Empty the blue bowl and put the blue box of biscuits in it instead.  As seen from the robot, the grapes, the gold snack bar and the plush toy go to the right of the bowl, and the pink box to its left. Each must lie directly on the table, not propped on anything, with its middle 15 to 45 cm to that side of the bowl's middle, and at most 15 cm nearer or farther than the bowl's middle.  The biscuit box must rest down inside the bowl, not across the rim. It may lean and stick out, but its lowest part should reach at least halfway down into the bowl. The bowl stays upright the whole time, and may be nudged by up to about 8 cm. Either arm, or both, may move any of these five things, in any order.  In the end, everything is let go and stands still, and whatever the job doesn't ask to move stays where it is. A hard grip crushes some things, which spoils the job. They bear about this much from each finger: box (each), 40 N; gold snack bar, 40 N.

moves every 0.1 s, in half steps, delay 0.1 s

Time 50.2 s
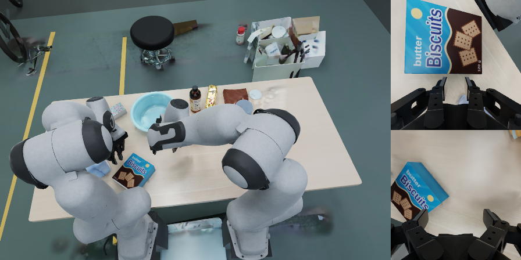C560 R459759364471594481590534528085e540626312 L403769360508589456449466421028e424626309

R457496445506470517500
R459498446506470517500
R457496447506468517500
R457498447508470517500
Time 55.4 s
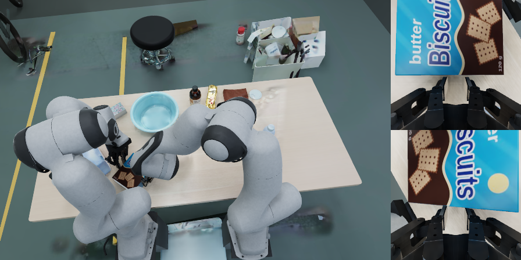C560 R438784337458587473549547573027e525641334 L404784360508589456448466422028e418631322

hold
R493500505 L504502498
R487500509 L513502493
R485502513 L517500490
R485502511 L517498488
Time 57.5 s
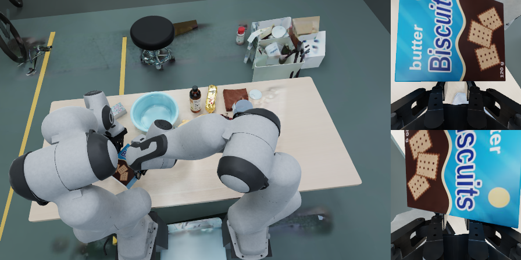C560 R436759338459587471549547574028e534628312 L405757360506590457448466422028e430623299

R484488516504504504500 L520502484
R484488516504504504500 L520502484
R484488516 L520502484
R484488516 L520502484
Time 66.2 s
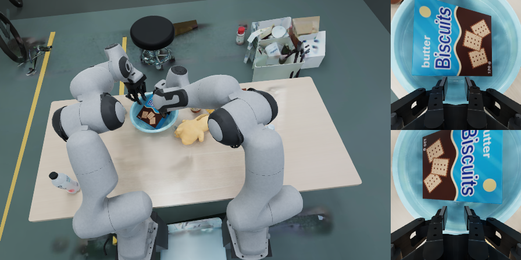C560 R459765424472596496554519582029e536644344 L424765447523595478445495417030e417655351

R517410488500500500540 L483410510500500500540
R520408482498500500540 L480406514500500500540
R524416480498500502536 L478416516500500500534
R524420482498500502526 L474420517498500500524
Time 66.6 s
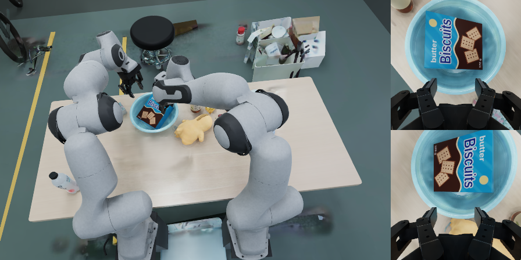C560 R462747421473596496555519582063e539637335 L420747450523595479445495417065e417652348

R513456489500500502517 L485456511498500500515
R501490494500500502508 L495490506498500500505
R494514499 L504514500
R496506504 L502506502
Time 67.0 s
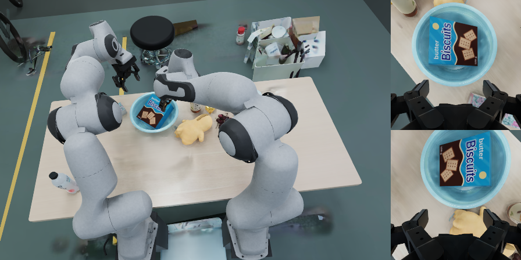C560 R465739419473596496555519581085e542632329 L418739451524595478445495417085e417652348

R498496502 L498496502
hold
hold
hold
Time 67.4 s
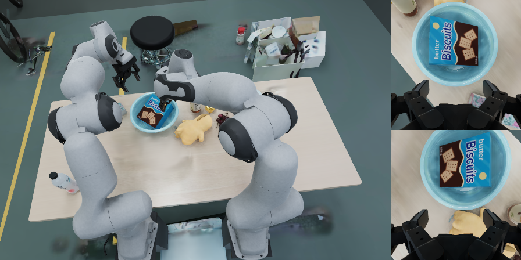C560 R465739420472596496555519581085e542633330 L418739451524595478445495417085e417652349

hold
hold
hold
hold
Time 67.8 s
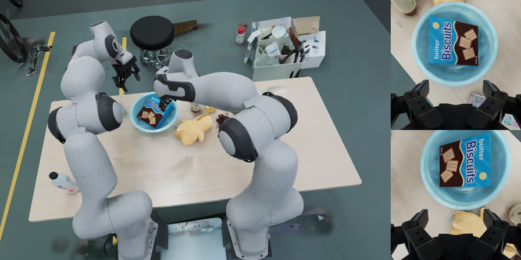C560 R465739420472596496555519581085e542633330 L418739451524595478445495417085e417652349

hold
hold
hold
hold
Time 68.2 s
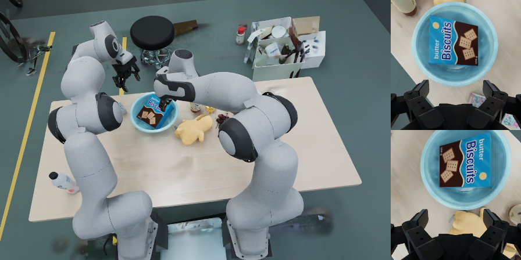C560 R465739420472596496555519581085e542633330 L418739451524595478445495417085e417653349

hold
hold
hold
hold
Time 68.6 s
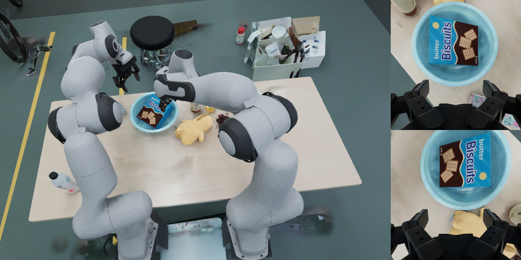C560 R465739420472596496555519581085e542633330 L418739451523595478445495417085e417653349

done
